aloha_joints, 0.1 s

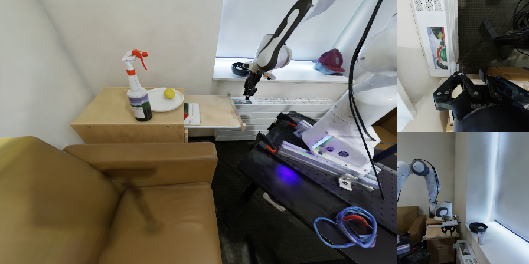R joints -36 30 10 -139 -15 171 -63, 448 -181 58, 5 2 -100, -76 65 -3, 47. Camera 105 623 502, 48 -51 -71, -68 -73 6
[-0.622, 0.527, 0.170, -2.423, -0.267, 2.984, -1.106, 0.52]

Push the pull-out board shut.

[-0.569, 0.593, 0.129, -2.458, -0.281, 3.084, -1.082, 0.52]
